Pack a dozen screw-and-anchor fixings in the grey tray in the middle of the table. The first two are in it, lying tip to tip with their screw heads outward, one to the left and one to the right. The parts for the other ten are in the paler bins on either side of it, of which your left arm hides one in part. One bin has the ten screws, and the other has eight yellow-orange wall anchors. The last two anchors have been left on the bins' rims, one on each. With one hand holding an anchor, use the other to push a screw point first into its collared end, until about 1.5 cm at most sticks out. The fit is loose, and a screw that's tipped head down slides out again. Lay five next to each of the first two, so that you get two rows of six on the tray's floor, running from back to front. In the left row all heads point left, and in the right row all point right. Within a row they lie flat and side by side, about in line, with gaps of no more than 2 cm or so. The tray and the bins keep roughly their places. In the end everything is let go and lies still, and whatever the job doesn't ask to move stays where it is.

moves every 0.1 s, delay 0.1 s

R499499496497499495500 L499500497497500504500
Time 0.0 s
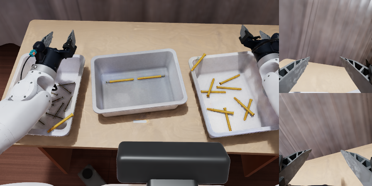C559 R601670422491510599592539504082e604639284 L434662409519498598594471481083e400634275

R497498492494499491500 L497500494494500509500
R497496485491497485495 L495498490491501515495
R495497480488496481495 L494498487489502518495
R496495476486494477493 L492496484487504522492
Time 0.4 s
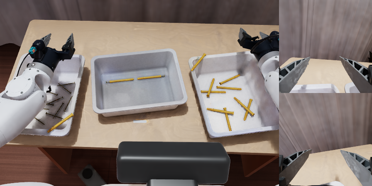C559 R599670418492522597597525503079e609635281 L433663406519512598597485483080e396628273

R494493475485492475495 L491496482485505524494
R496490475485490475493 L490494483484507524493
R495489476485488476495 L491496483484508524495
R496491476485487477493 L490496483485510523493
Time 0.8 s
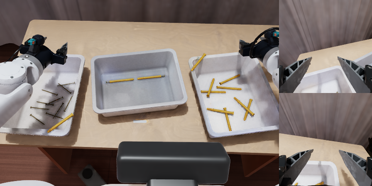C559 R596670407492548587599492514070e617624276 L429663399518541590596514475070e391616270

R495491477485486478495 L492497483485512522495
R495492477484485479493 L490498484484512521493
R494492478484484481495 L491499484484513520495
R493492478485482483493 L490499484484515519493
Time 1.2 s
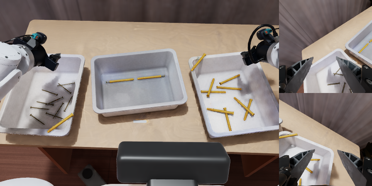C559 R593670396494572570586469540062e620616277 L426664390515566573580535452062e390610271

R493494478485481483495 L490501484483516517495
R494495478484481484493 L491502485483517516493
R492495479484480486495 L491503486483517515495
R492496480484478488493 L492504486483518513493
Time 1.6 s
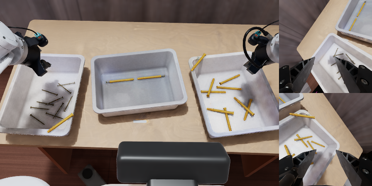C559 R591670385496588547562465571053e620609282 L421666382510586550554537425053e391607277

R492497480484477490495 L492504485483519512495
R493499480484477491493 L491506485482520510493
R492500479483477492500 L492507485481521509495
R493501481485479494494 L492506487483518507494
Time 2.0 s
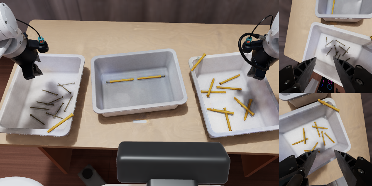C559 R588671374497598521529481594044e617603288 L417669374505597522523521405045e394606285

R493501485487481496500 L494506489486516505500
R495501488489486497500e491487514 L495505491489512503500
R495501492492490498500e492486511 L497504493492509502500e506489512
R499498497497495499500 L498502498496504501500e503489507
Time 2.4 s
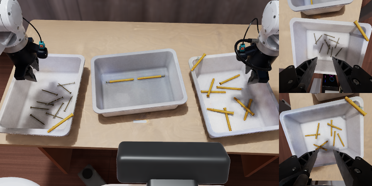C559 R585673367499600501505499600040e614599294 L415672369501600502501502400040e398605293

R499498501 L497499501
hold
hold
hold
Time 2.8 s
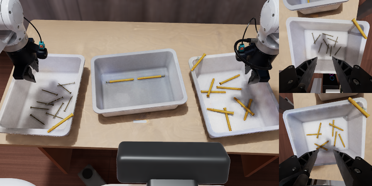C559 R585672367500600500502500600040e613598296 L414672369500600500499500400040e398602294

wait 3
R500508505500500500495 L496509496500501500494
R500517510500501500495 L491517493500502500494
R499527513499502500492 L486527488499503501489
R498532515499503500494 L485531486500503500492
R498528512e485505516 L487527487e495499491
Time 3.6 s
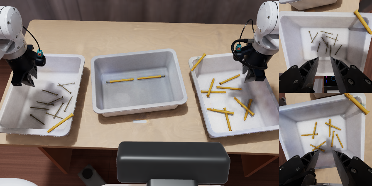C559 R586679372500600501504499600031e610600299 L411679367500600501495501400029e397604292

R498525509499502499494e486503514 L487523488499501500492e496497494
R500520511500502499494 L488519491499502501493
R498517510 L489517492499502501500
R499517506 L491515493
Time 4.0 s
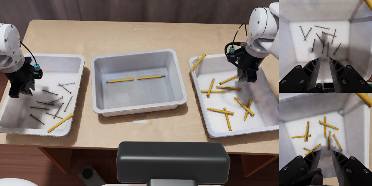C559 R585688377500600501507499600024e605602305 L407688363501600500492500400021e396604289

R499513505499501500500 L492512494
R499511503 L493510495
R498509503 L494508496500501500500
R498509503 L495507496
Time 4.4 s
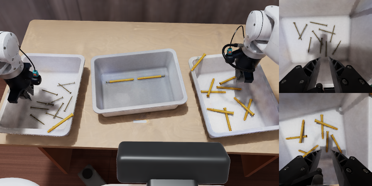C559 R585692380500600501508499600024e602605307 L405693362501600500490500400021e395605289

R499508503499501500500 L494507496
R499508502 L494507496
R498508502 L495507496500501501500
R498506500 L496504497
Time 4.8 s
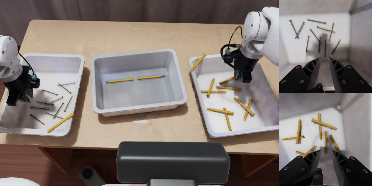C559 R585695381500600500509500600024e599606309 L403695360501600500490500401021e395606288

R499503499 L498502498
hold
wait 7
R500503500 L500503500
R500506500 L500506501
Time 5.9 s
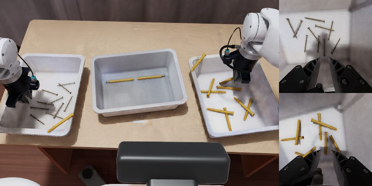C559 R585696381500600500509500600024e599607309 L402696360500600500489500401021e395606288

R499508499500501500500 L500508500
R499508499 L501508501
R499507499 L501508501
R499507500 L502507501
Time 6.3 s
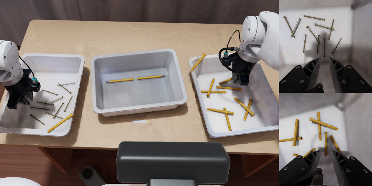C559 R585699381500600500510500600024e598608310 L402699360500600500489500401021e396607288

R499507500 L502507500
R499507500 L501507500
R499507500 L501508500
R499508500 L501508501
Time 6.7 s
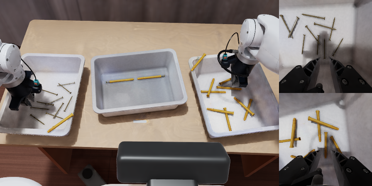C559 R585702381500600500510500599024e597610310 L402702360500600500489500401021e396608289

R499508499 L502508501
R499507499 L501507500
R500507500 L501507500
R500507500 L501507500
